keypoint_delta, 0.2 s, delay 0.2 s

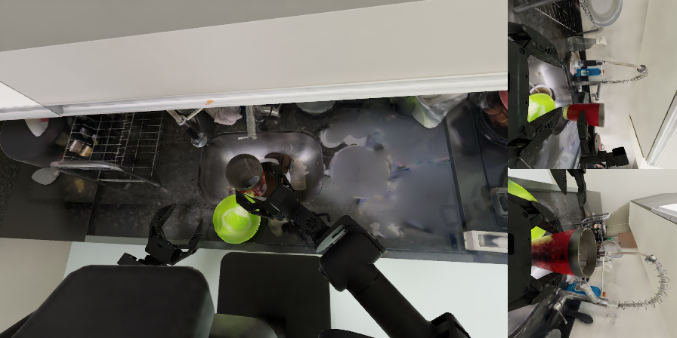R -154 688 206, -74 26 63, 65 0 76, 82. L -306 699 125, 47 12 87, 88 -1 -47, 95. Camera 876, -17 94 30, 98 18 0

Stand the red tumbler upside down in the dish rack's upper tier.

R449490510498497470450497461 L511512507510490487518489501
